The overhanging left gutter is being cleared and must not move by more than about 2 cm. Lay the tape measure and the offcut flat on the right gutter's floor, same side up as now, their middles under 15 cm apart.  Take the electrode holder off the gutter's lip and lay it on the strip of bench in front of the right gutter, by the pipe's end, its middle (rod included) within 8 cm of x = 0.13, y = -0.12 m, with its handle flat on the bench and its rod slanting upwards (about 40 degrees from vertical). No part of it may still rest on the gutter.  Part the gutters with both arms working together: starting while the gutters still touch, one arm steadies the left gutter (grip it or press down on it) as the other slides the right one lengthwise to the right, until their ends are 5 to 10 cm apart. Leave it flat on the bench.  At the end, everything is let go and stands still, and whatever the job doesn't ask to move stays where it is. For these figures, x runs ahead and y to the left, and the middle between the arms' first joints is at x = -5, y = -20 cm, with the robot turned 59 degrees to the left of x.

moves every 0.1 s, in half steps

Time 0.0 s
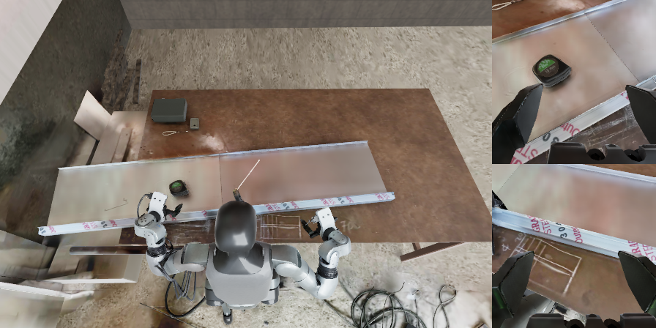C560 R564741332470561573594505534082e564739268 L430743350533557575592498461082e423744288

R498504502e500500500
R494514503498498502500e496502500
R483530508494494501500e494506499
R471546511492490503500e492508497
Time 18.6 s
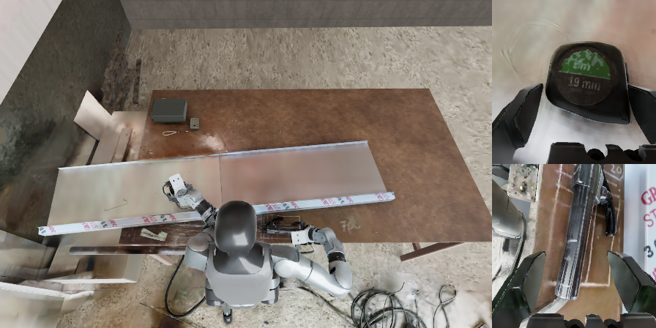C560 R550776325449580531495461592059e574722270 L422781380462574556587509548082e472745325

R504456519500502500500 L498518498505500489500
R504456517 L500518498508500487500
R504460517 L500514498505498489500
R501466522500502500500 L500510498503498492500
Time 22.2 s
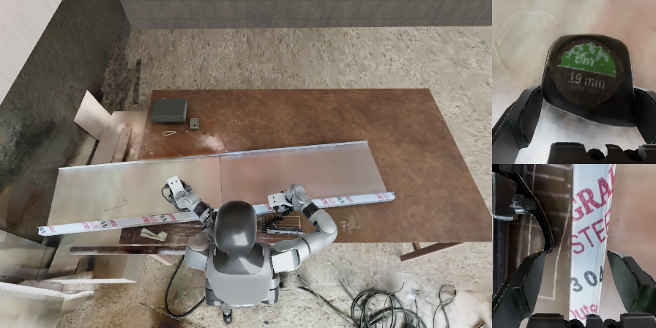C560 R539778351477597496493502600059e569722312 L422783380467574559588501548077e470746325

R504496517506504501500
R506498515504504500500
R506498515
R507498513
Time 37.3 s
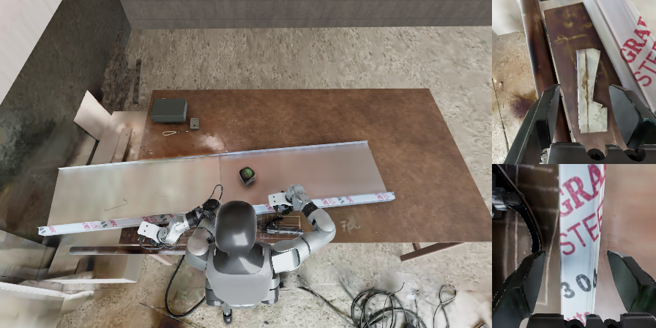C560 R540781353477597498495500600059e568723314 L398775325434572520528500596047e469734333

L492496501
L494496501
L496496500
hold
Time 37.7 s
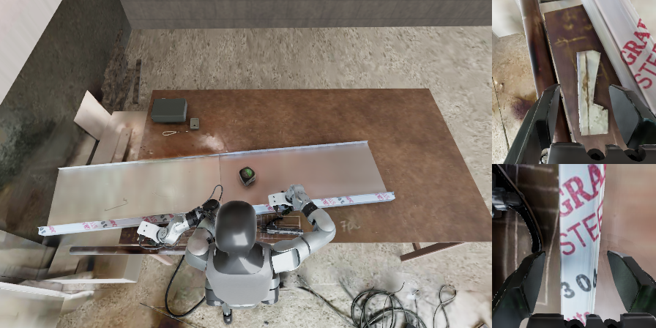C560 R540781353477597498495500600059e568723314 L397775325433571520529500596047e469735333

hold
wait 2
L500520504
L501536506500502500500
L505546511
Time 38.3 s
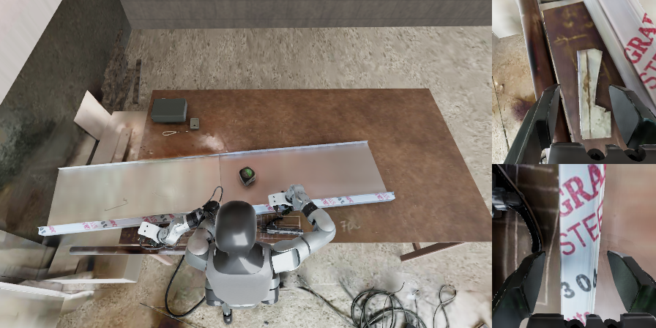C560 R540781353477597498495500600059e568723314 L397777325432571520529501596047e469736332

L505540509
L505534509
L505528507500502500500
L504522504
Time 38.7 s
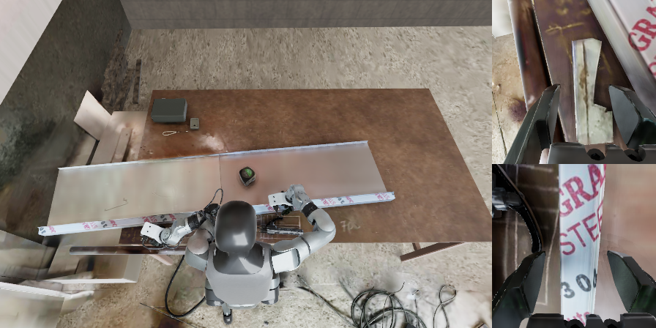C560 R540781353477597498495500600059e568723314 L397784326433571521530501595047e470739330

L504518500
L502518500
L502518500
L502514500
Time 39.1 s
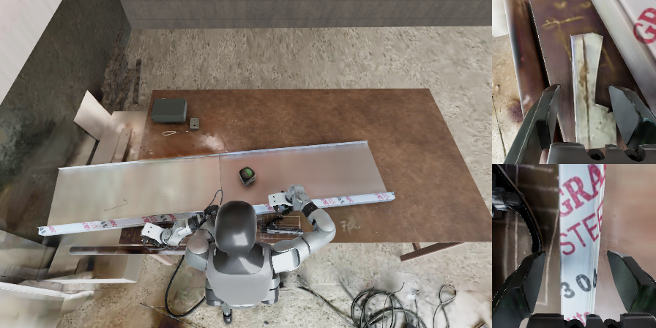C560 R540781353477597498495500600059e568723314 L397786327433571521531501595047e471740329

L504510498
L504510498
L504510498
L504510498
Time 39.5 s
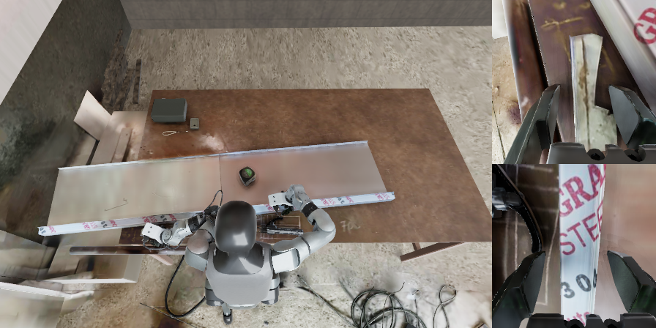C560 R540781353477597498495500600059e568723314 L397786327432570522531501595047e471740329

L506510497498500496460
L506510497498500496460
L507510493498498496467
L507510493498498496475
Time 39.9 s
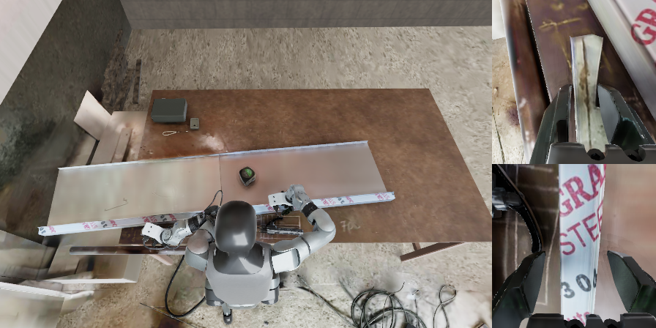C560 R540781353477597498495500600059e568723314 L397786327432570522531500595025e471740329

L507510493498498496475
L507508495498498496475
L505506495
L504506496
L504506496
L502504496
L502504496
L504504498
L504504496
L502504496
L502504496
L504504498
L504504496
L502504496
L502504496
L502482496
L501460494
L501414488
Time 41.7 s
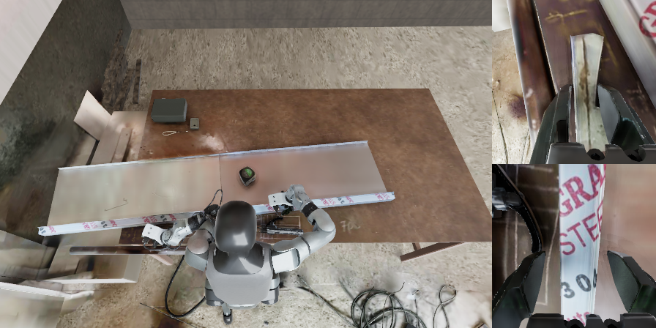C560 R540781353477597499495500600059e568723314 L398785325435573520529500596025e471738330

L491372493
L506368521497510512490
L526390549492516515490
L538428575492522519490
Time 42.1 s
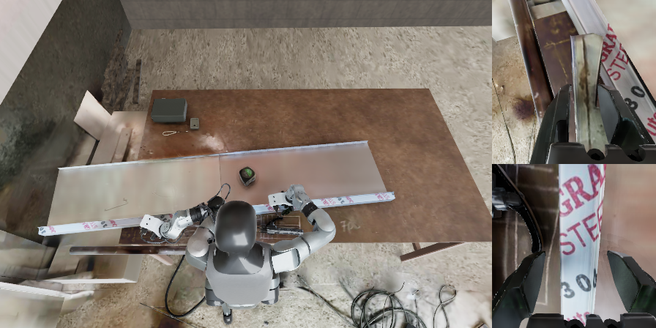C560 R540781353477597499495500600059e568723314 L403767331434572523536503593025e475729334

L530450572493518521490
L528468574496516520490
L517472562504512517490
L518474569504514517490
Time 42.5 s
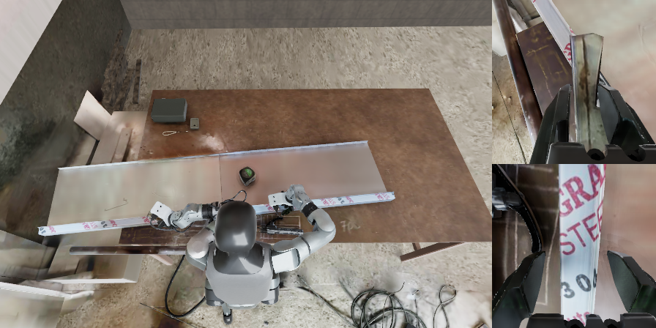C560 R540781353477597499495500600059e568723314 L409765339431569523542512590025e486726329

L523472575504516517490
L532468592502520518490
L520468573504514515490
L522470573506516515490
